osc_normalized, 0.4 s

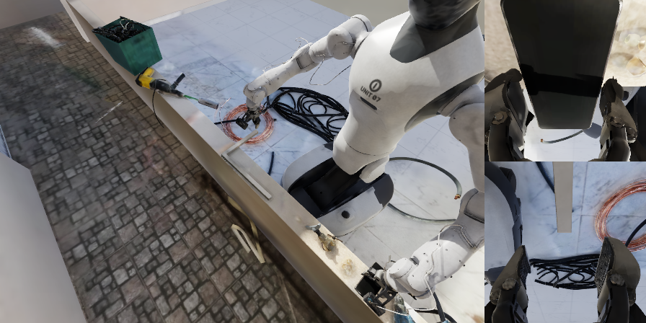R 246 -483 110, -1 1 -100, 23 -97 -1, 69. L 234 496 65, 0 0 -100, 20 -98 0, 72. Camera 742 273 1092, -26 -47 -84, -87 49 0

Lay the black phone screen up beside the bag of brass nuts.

[0.000, 0.000, 0.000, 0.000, 0.000, 0.000, -0.17, -0.005, 0.024, -0.159, 0.000, 0.001, 0.001, 0.47]
